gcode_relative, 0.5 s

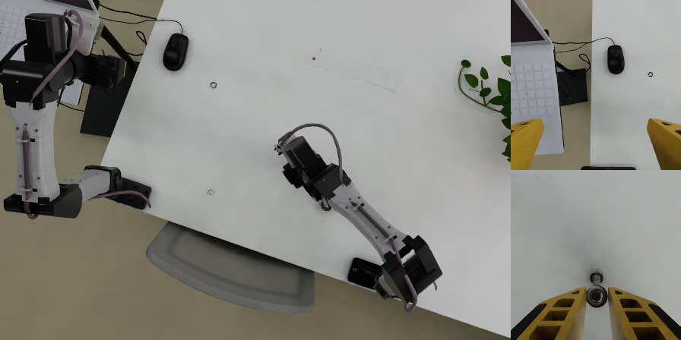R 222 -58 77, 19 29 -94, 84 -55 0, 18. L 273 443 315, 49 0 -87, 1 -100 0, 94. Camera 72 8 1246, 8 3 -100, 32 -95 0

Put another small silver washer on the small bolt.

T1 G91 G1 X-1.2 Y-2.6 Z-7.8 A-1.1 B0.8 C0.1 S0.0
